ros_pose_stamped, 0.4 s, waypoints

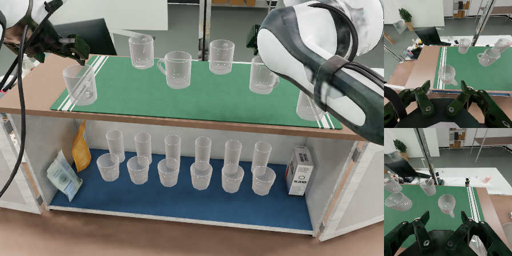R 542 -164 595, 67 3 -74, 5 -100 0, 88. L 444 316 597, 67 -1 -74, -1 -100 0, 87. Camera -177 1 903, 79 3 -61, 6 -100 2
right_pose: {position: {x: 0.5425, y: -0.1636, z: 0.5950}, orientation: {x: -0.932, y: -0.022, z: -0.362, w: 0.008}}
right_gripper: {position: 0.0877}
left_pose: {position: {x: 0.4438, y: 0.3164, z: 0.5965}, orientation: {x: 0.933, y: -0.005, z: 0.360, w: 0.003}}
left_gripper: {position: 0.0869}

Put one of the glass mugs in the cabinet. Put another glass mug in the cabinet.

right_pose: {position: {x: 0.6074, y: -0.1607, z: 0.5287}, orientation: {x: -0.932, y: -0.022, z: -0.361, w: 0.007}}
right_gripper: {position: 0.0878}
left_pose: {position: {x: 0.5073, y: 0.3151, z: 0.5293}, orientation: {x: 0.933, y: -0.005, z: 0.360, w: 0.002}}
left_gripper: {position: 0.0878}
